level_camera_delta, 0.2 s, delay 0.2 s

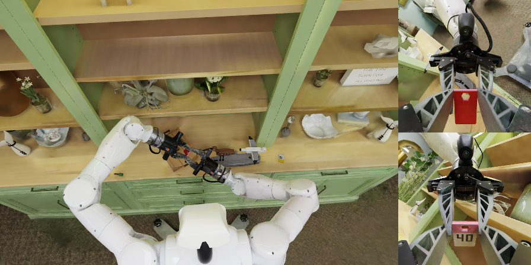R -81 1010 537, -83 -37 41, 55 -56 62, 38. L -79 999 528, 74 67 -5, -56 56 -62, 30. Camera 1265, -2 84 54, 100 2 0

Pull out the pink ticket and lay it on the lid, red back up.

R505504500500501500499 L500500500500500500470
